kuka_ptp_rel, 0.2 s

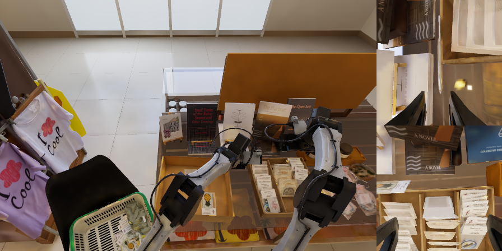R joints -27 120 117 -68 -10 -23, 439 -421 178, 37 1 -93, -4 -100 -2, 93. L joints -45 145 126 -29 1 55, 458 -232 81, 47 -49 -73, -84 2 -55, 28. Camera -51 53 876, 67 -4 -74, -4 -100 2

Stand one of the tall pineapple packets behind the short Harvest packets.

R: GRIP(94.1)
L: PTP_REL {A1 0.11, A2 -0.05, A3 -0.19, A4 0.16, A5 0.40, A6 0.12}
L: GRIP(28.2)
